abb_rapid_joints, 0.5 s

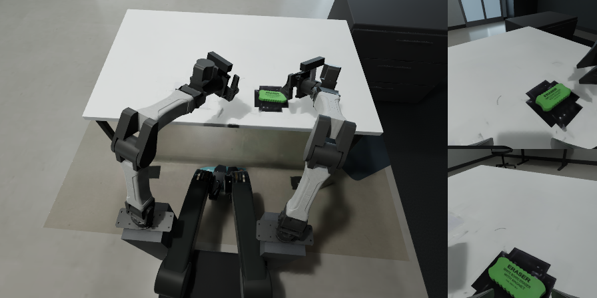R joints -12 116 91 -8 -44 -19, 547 -256 104, 74 55 -39, 57 -82 -7, 73. L joints -24 108 83 5 13 5, 495 -11 140, 75 -58 -33, -61 -79 0, 73. Camera -199 -32 852, 50 2 -87, 8 -100 2
T_ROB_R: MoveAbsJ [-11.9,115.9,91.4,-7.7,-43.7,-19.0], vmax, fine, tool0;
T_ROB_R: g_MoveTo 73.0;
T_ROB_L: MoveAbsJ [-24.4,107.6,83.1,4.6,12.7,4.6], vmax, fine, tool0;
T_ROB_L: g_MoveTo 73.4;

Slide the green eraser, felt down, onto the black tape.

T_ROB_R: MoveAbsJ [-13.0,114.0,91.7,-6.4,-46.5,-20.4], vmax, fine, tool0;
T_ROB_R: g_MoveTo 73.8;
T_ROB_L: g_MoveTo 73.9;
